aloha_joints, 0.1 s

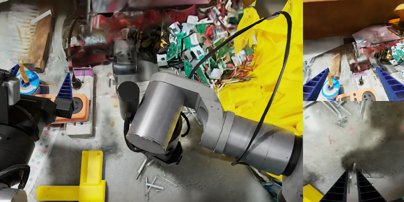R joints -64 -21 63 -85 -59 88 8, 318 -2 15, 0 0 -100, -45 -90 0, 20. L joints 11 11 1 -133 16 40 94, 445 227 192, 96 -13 -26, -14 -99 -2, 103. Camera 148 -2 835, 35 1 -94, 3 -100 0
[0.190, 0.196, 0.016, -2.326, 0.277, 0.691, 1.647, 1.00, -1.122, -0.371, 1.100, -1.475, -1.034, 1.533, 0.141, 0.19]

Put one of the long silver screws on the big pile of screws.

[0.190, 0.196, 0.016, -2.326, 0.277, 0.691, 1.647, 1.00, -1.122, -0.371, 1.101, -1.475, -1.034, 1.534, 0.141, 0.26]
